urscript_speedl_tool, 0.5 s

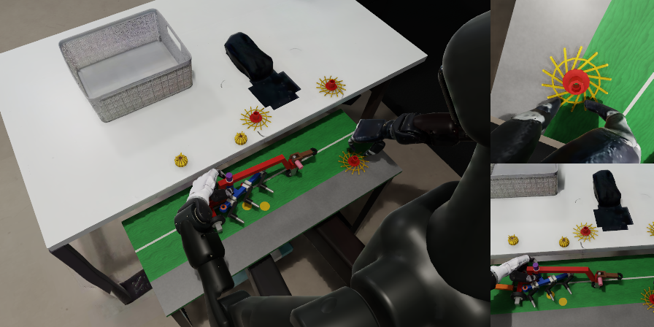R 362 965 669, 2 100 -1, -84 2 54, 27, tips 1 88 168, -1 134 183, -14 93 121, -32 100 124, -51 106 119. L -42 912 519, 67 70 24, -33 -1 94, 19, tips -3 103 162, -4 147 168, 12 111 112, 28 109 113, 48 110 110. Camera 882, 0 84 55, 100 0 0

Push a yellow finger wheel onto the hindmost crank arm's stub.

speedl(in_tool([0.000, -0.003, 0.007, 0.01, 0.01, -0.01]), a=5) # right
rq_move(163) # right
set_thumb([0.000, 0.000, 0.000]) # right
set_index([0.000, 0.000, 0.000]) # right
set_middle([0.000, 0.000, 0.000]) # right
set_ring([0.000, 0.000, 0.000]) # right
set_little([0.000, 0.000, 0.000]) # right
speedl(in_tool([0.000, 0.000, 0.000, 0.00, 0.00, 0.00]), a=5) # left
rq_move(255) # left
set_thumb([0.000, 0.000, 0.000]) # left
set_index([0.000, 0.000, 0.000]) # left
set_middle([0.000, 0.000, 0.000]) # left
set_ring([0.000, 0.000, 0.000]) # left
set_little([0.000, 0.000, 0.000]) # left
